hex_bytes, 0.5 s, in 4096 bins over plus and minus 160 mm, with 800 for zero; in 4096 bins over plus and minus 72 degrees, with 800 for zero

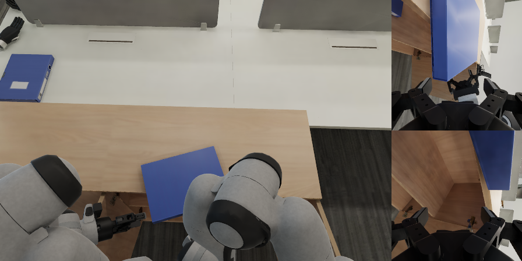R 114 1130 175, 49 49 72, 34 -87 36, 85. L -198 1021 169, 87 39 29, 37 -92 13, 85. Camera 1504, 0 89 46, 100 0 0

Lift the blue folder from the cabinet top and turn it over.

A111A7776853A306850007FA8037FE800800800000
